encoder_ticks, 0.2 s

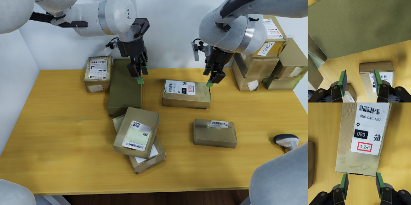R joints -3 11 7 -134 16 148 -103, 530 -248 116, 6 18 -98, 100 6 7, 56. L joints -12 25 -13 -109 -13 128 -87, 533 13 128, -18 -20 -96, 94 -32 -10, 55. Camera -104 -6 716, 65 -3 -76, -3 -100 1
2009,2171,2124,523,2233,3728,873,56,1907,2328,1903,805,1906,3508,1059,55

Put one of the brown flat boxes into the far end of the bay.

1975,2182,2121,506,2292,3732,841,56,1880,2381,1910,844,1904,3543,981,55
